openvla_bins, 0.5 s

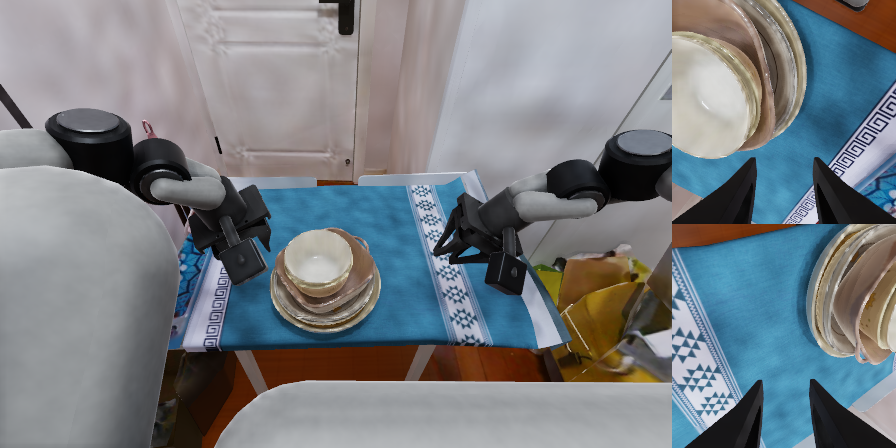R 176 47 526, -49 55 68, -86 -43 -28, 29. L -125 41 509, 22 60 77, -87 47 -12, 35. Base. Camera 547, 0 -69 -72

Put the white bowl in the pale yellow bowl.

128 128 128 128 128 128 86 101 127 123 129 124 129 127 128 128 128
